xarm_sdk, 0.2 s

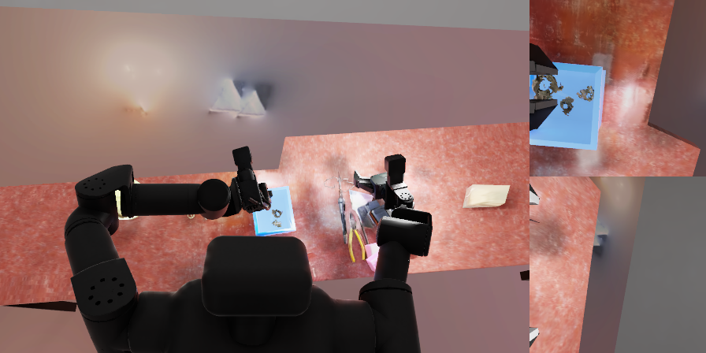R 470 -329 139, 80 21 -57, 27 -96 2, 107. L 347 4 124, 14 -14 -98, 27 -95 17, 26. Camera 1 -10 1259, 35 0 -94, 4 -100 1
right.set_servo_cartesian([470.3, -328.9, 139.2, 177.9, -55.4, 17.4])
right.set_gripper_position(850)
left.set_servo_cartesian([346.6, 4.3, 123.9, 170.2, -5.5, 17.0])
left.set_gripper_position(208)

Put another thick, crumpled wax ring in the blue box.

left.set_servo_cartesian([354.6, -31.1, 105.2, 168.1, -5.5, 11.3])
left.set_gripper_position(126)
